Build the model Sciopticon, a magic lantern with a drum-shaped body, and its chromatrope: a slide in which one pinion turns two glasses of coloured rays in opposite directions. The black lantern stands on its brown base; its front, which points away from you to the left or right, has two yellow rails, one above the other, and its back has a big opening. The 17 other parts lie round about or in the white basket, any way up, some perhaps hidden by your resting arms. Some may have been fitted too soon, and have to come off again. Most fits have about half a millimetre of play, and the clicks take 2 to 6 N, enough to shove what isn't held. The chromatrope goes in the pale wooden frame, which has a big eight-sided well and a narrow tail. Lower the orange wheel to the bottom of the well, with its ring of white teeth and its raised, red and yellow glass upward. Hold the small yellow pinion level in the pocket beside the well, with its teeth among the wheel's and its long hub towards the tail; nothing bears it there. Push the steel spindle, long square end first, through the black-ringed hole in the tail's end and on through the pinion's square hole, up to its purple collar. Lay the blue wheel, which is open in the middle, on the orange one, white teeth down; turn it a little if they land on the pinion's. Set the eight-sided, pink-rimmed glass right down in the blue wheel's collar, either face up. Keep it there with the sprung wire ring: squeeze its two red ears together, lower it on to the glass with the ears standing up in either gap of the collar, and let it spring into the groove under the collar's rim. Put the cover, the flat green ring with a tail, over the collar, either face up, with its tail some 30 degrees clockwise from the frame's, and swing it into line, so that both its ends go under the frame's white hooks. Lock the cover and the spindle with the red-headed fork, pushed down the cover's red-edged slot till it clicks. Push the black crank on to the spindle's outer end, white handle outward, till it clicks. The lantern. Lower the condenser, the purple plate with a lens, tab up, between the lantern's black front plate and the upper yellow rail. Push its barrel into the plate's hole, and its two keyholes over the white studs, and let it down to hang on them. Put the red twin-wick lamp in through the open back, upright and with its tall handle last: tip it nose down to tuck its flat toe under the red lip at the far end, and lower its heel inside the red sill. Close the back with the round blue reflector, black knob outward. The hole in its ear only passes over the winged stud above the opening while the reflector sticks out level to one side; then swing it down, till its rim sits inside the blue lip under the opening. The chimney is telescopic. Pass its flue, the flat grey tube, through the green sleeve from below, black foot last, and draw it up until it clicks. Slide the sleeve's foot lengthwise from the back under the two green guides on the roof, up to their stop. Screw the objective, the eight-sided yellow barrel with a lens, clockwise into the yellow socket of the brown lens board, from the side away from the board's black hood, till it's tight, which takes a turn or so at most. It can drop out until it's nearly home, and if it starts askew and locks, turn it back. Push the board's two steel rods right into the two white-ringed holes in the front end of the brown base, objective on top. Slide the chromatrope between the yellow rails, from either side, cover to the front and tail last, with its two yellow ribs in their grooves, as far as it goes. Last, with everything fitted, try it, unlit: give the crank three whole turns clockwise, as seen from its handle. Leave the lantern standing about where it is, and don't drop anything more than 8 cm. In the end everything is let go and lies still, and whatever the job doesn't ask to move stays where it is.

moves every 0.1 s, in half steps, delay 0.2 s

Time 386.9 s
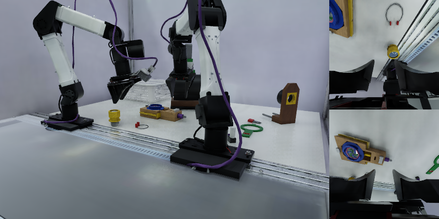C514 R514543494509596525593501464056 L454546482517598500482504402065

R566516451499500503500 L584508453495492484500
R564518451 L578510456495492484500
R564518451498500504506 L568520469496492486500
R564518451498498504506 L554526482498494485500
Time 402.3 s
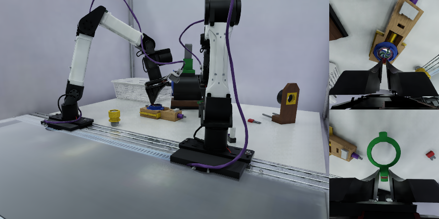C514 R542550486500596527600502493028 L486554514527596497481503402011

L490512494
L494506497499500503490
L496500498
L497496499
L497492499
L495492499502498503490
L491492496503498505490
L488490495504498507490
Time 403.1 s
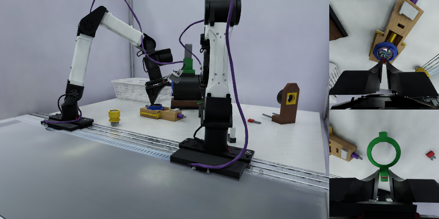C514 R542550486500596527600502493028 L486554514526596497481502402011

L488490495505496509490
L489490497507496508490
L493490500506496506490
L501488502507498500490
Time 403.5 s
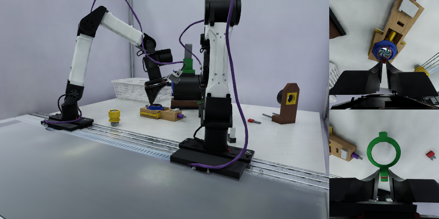C514 R542550486500596527600502493028 L484555513524597496482501402011

L505486501508498498490
L505486501508498498490
L505486501505498497490
L506486503505498497490
